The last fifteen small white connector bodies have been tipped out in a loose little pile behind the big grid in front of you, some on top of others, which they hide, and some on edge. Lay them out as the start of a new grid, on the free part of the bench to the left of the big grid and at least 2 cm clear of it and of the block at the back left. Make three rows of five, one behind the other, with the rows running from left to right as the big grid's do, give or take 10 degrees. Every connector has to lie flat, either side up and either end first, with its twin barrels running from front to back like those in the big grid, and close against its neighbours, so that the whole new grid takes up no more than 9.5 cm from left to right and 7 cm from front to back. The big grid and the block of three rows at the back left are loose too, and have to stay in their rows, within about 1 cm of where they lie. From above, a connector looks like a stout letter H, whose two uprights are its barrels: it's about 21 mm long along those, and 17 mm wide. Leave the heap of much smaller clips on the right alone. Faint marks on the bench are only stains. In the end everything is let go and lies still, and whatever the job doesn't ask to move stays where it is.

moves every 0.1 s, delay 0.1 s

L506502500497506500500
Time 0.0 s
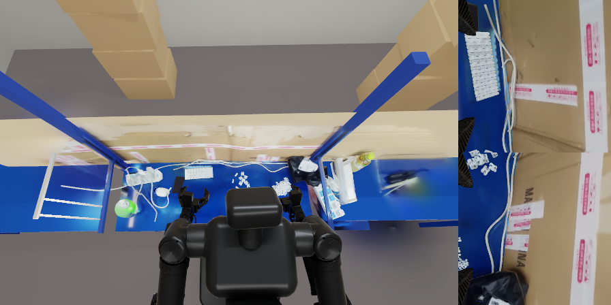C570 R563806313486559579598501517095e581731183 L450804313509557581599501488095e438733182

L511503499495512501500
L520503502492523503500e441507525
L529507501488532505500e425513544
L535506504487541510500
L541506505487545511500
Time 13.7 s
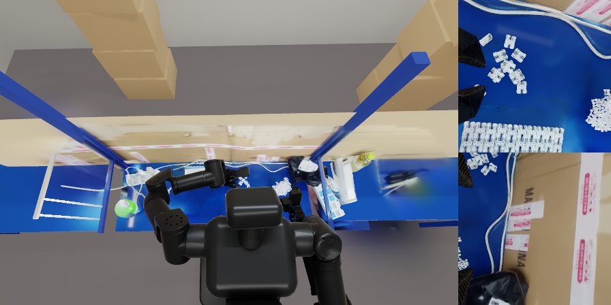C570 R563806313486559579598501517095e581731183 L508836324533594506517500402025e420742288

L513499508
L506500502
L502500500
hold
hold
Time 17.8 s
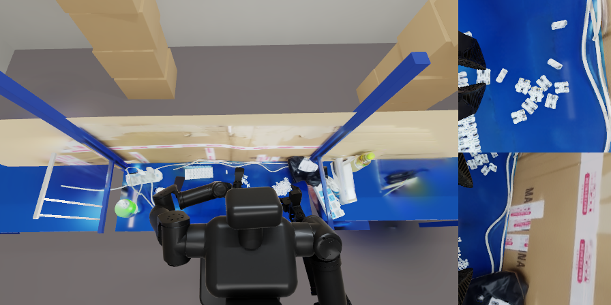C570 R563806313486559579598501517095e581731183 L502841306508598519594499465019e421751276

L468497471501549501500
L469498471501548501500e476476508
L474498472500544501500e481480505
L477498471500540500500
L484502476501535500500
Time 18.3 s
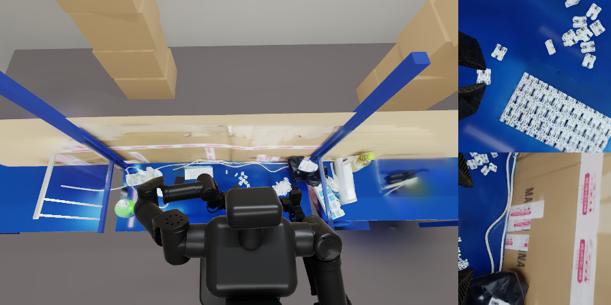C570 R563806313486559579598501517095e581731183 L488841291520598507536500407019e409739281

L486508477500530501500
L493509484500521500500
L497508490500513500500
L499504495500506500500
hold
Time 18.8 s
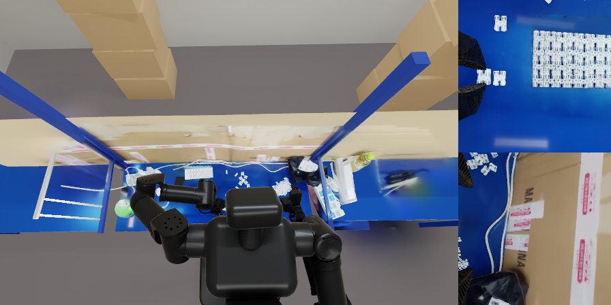C570 R563806313486559579598501517095e581731183 L484844283521598500503500400019e407733286

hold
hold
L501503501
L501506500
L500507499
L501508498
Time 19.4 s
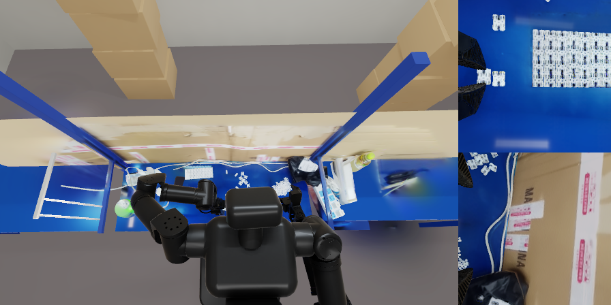C570 R563806313486559579598501517095e581731183 L484846284521598501503500400019e408734286

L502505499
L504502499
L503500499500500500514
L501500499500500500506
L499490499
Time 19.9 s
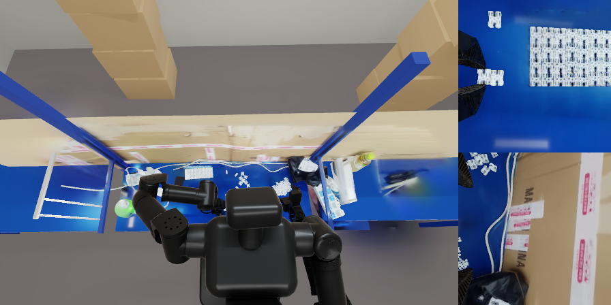C570 R563806313486559579598501517095e581731183 L486847283521598501502500400026e408734287

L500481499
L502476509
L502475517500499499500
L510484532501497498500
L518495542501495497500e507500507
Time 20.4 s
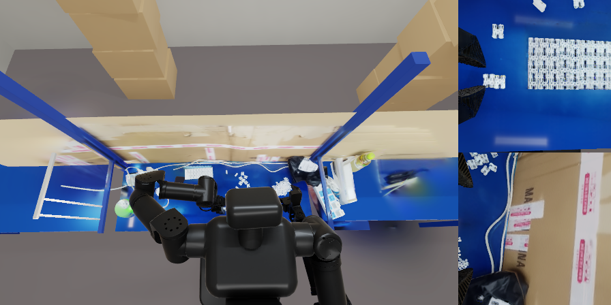C570 R563806313486559579598501517095e581731183 L487838289522598500504499400025e409732289

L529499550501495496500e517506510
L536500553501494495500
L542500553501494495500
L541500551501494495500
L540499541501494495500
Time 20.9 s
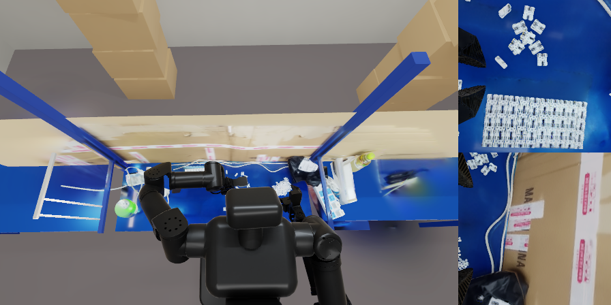C570 R563806313486559579598501517095e581731183 L505838314530595503514499401025e419734295

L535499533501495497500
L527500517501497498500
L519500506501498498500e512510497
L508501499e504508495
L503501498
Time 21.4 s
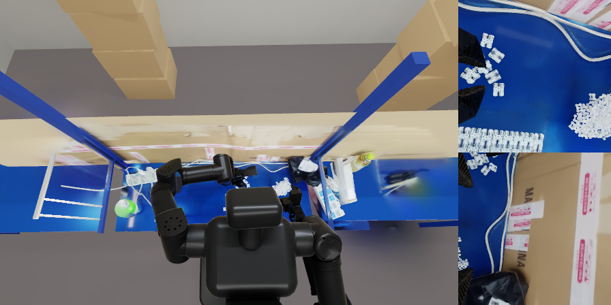C570 R563806313486559579598501517095e581731183 L517837323533594507519500402025e428737298

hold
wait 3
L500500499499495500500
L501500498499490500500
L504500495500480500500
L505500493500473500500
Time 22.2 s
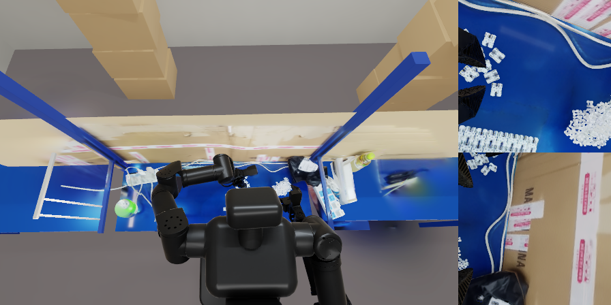C570 R563806313486559579598501517095e581731183 L516837324531594514535502406025e430743292

L509501487498467498500
L509502488498461498500
L508503485497458498500
L509504484497457498500
L509504485498457498500e533526440
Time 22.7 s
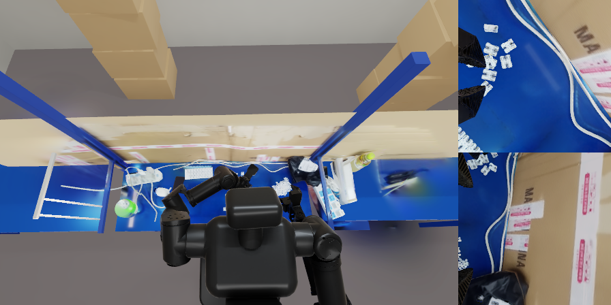C570 R563806313486559579598501517095e581731183 L519837321515594532588502452025e439759270

L509504484498459498500e536519445
L508505484497465498500
L507505487498470499500
L505505492499478499500
L505505492499486499500
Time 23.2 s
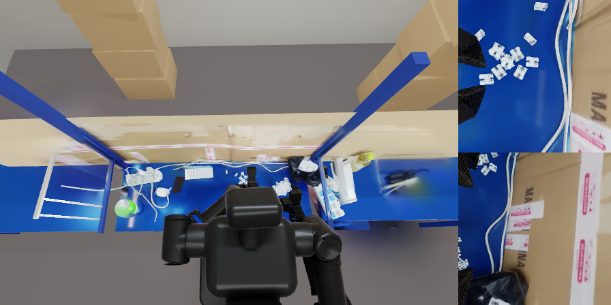C570 R563806313486559579598501517095e581731183 L523838317497594535600499509025e453766250

L500503497499493500500e503500501
L501501498e498500505
L499500502
hold
hold
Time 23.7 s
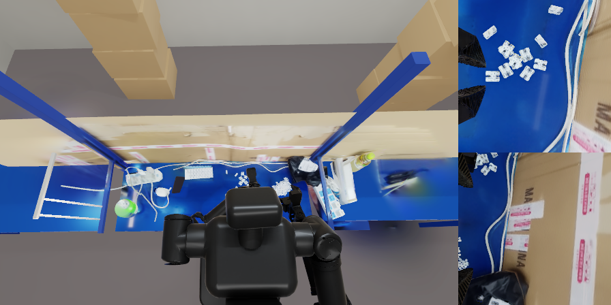C570 R563806313486559579598501517095e581731183 L523839316495594533599500515025e456766249

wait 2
L499502501
L499505502
L499507503
L499507504e495499511
L500504503e494499512
L499504504
